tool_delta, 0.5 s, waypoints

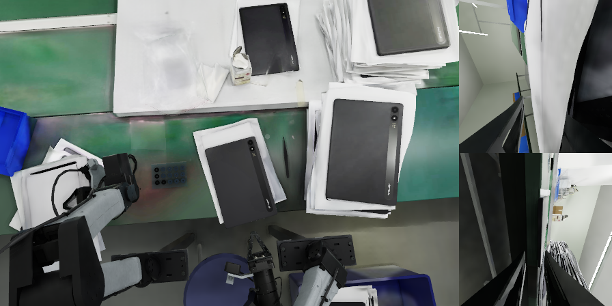R 72 783 -83, -21 16 96, -5 -99 16, 30. L -422 724 7, -94 31 -16, 30 95 9, 33. Camera 766, 0 98 20, 100 0 0

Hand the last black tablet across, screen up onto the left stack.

R499501500499499499499 L499524454480500502499
